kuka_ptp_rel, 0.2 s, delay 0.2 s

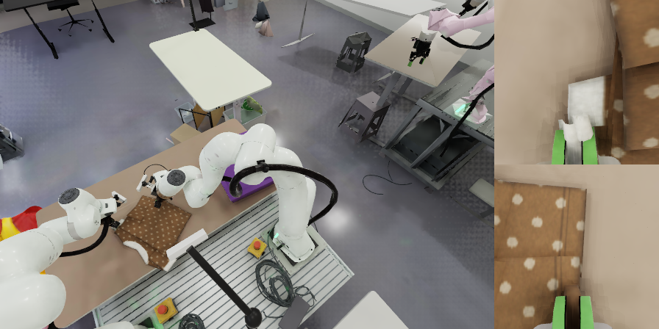R joints 33 20 6 -125 -44 177 39, 481 61 25, 42 33 -85, 70 -71 7, 11. L joints -19 0 5 -142 1 146 44, 474 290 19, 6 -1 -100, -85 -53 -5, 12. Camera -212 -10 1081, 47 -33 -82, -57 -82 0

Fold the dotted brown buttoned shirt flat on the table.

R: PTP_REL {A1 -8.60, A2 2.64, A3 7.23, A4 2.06, A5 3.84, A6 -0.77, A7 -9.61}
R: GRIP(0.3)
L: PTP_REL {A1 -0.33, A2 2.03, A3 -0.14, A4 2.88, A5 0.17, A6 -1.24, A7 -3.65}
L: GRIP(0.5)
